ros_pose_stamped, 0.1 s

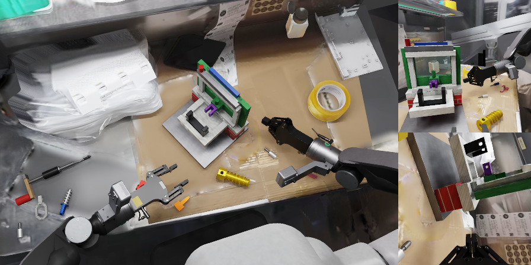R 389 -231 67, 82 53 -21, 34 -17 92, 0. L 318 44 107, 25 -95 -17, -97 -26 3, 42. Camera 108 61 1099, 29 -10 -95, -34 -94 0
right_pose: {position: {x: 0.3894, y: -0.2314, z: 0.0673}, orientation: {x: 0.482, y: 0.610, z: 0.594, w: 0.206}}
right_gripper: {position: 0.0000}
left_pose: {position: {x: 0.3175, y: 0.0443, z: 0.1070}, orientation: {x: 0.613, y: -0.459, z: 0.503, w: 0.401}}
left_gripper: {position: 0.0418}

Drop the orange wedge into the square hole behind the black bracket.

right_pose: {position: {x: 0.3893, y: -0.2314, z: 0.0673}, orientation: {x: 0.482, y: 0.610, z: 0.594, w: 0.207}}
left_pose: {position: {x: 0.2719, y: 0.0584, z: 0.0737}, orientation: {x: 0.613, y: -0.436, z: 0.535, w: 0.385}}
left_gripper: {position: 0.0421}
